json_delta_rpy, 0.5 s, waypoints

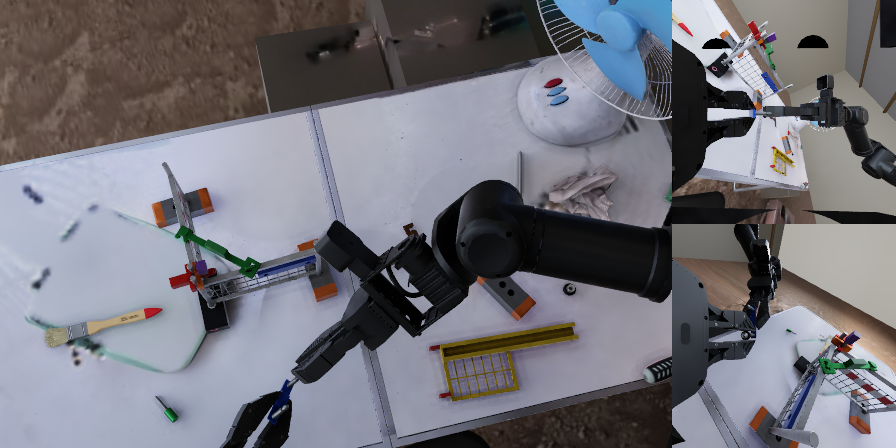R 297 14 116, -16 72 -68, 59 -48 -65, 19. L 264 68 99, 60 -77 -23, -79 -51 -35, 14. Camera 150 21 1112, 32 -11 -94, -33 -94 0

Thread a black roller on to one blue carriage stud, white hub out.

{"right": {"position": {"x": -0.4, "y": 1.6, "z": -0.4}, "rotation": {"roll": 0.1, "pitch": 0.0, "yaw": -0.1}, "grip": 0.00}, "left": {"position": {"x": -0.2, "y": 1.1, "z": -2.5}, "rotation": {"roll": 0.3, "pitch": 0.4, "yaw": 0.1}, "grip": 0.00}}
